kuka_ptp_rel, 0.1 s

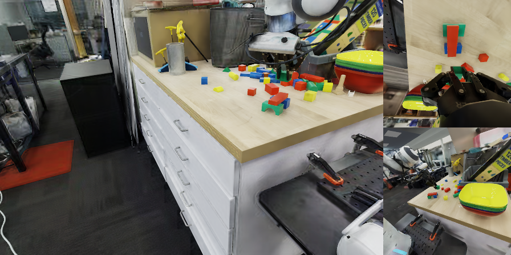R joints -3 -12 11 -154 -35 143 104, 423 4 99, 15 -36 -92, 93 36 1, 29. Camera -94 569 306, 81 -34 -48, -42 -90 -6

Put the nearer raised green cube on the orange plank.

PTP_REL {A1 0.93, A2 0.29, A3 1.10, A4 -0.45, A5 0.35, A6 0.36, A7 1.49}
GRIP(0.2)
